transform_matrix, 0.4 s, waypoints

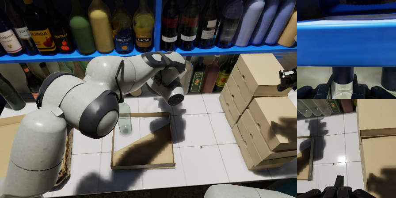R 330 -460 481, 31 13 -94, 0 -99 -14, 0. L 742 -104 269, 98 9 -19, 9 -100 -1, 29. Camera -110 -21 962, 64 -1 -77, -2 -100 0
right matrix: 0.952 -0.001 0.305 0.330 -0.043 -0.990 0.131 -0.460 0.302 -0.138 -0.943 0.481; gripper: 0.000
left matrix: 0.191 0.087 0.978 0.742 0.006 -0.996 0.088 -0.104 0.982 -0.010 -0.191 0.269; gripper: 0.029

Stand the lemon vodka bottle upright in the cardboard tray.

right matrix: 0.952 -0.001 0.306 0.330 -0.043 -0.990 0.132 -0.460 0.303 -0.139 -0.943 0.481
left matrix: 0.178 0.089 0.980 0.629 0.012 -0.996 0.088 -0.094 0.984 -0.004 -0.178 0.283; gripper: 0.000
